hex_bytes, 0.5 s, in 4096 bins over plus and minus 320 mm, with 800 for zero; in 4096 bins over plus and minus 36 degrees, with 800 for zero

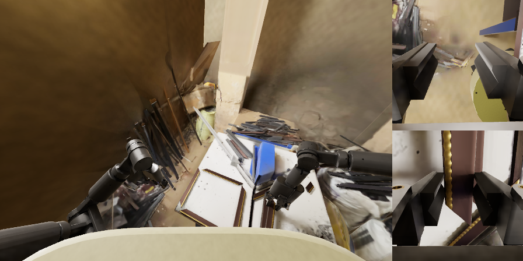R 394 691 293, 0 100 0, -85 0 52, 28. L -194 654 384, 7 99 16, 91 1 -42, 38. Base. Camera 840, 0 60 80, 100 -1 0

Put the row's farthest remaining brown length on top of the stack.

81D858805803806790C5880080080080080080080F800800814
